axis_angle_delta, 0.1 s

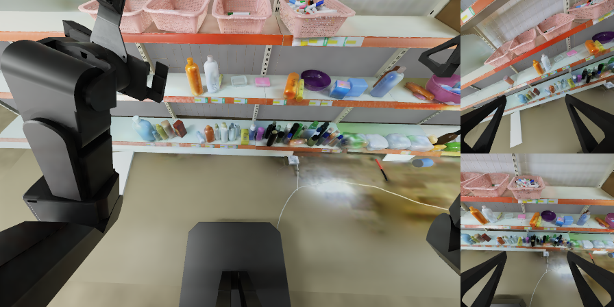R 540 -424 178, 88 0 -48, 0 -100 0, 99. L 529 216 171, 93 0 -37, -15 -91 -39, 99. Base. Camera 218 26 338, 50 0 -87, 1 -100 0

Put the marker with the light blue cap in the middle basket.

right rotation: 0.58 -0.75 -0.31 0.1
left position: 0.0 0.0 0.0
base: 1.0 0.3 0.0
